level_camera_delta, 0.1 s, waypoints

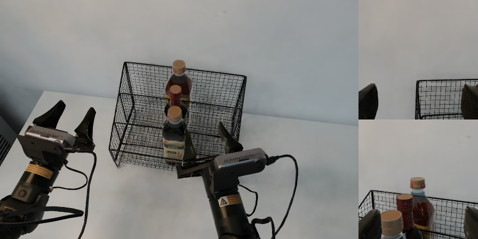R 51 458 302, -21 -10 97, 98 0 22, 65. L -223 460 360, 27 -12 95, 96 0 -28, 65. Camera 781, 0 81 59, 100 0 0

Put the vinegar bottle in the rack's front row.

R497515500494499498501 L500500500501500501501
